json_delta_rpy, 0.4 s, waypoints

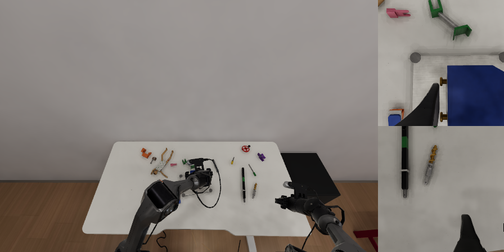R 220 -357 184, 41 0 -91, -17 -98 -8, 35. L 385 47 127, 50 9 -86, 17 -99 0, 89. Camera -49 76 1019, 67 2 -75, 1 -100 -2

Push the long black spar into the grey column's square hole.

{"right": {"position": {"x": 66.0, "y": 22.0, "z": -12.0}, "rotation": {"roll": 2.5, "pitch": 6.8, "yaw": 1.2}, "grip": 0.36}, "left": {"position": {"x": -16.6, "y": 0.7, "z": 29.7}, "rotation": {"roll": 0.3, "pitch": 0.0, "yaw": -0.2}, "grip": 0.90}}
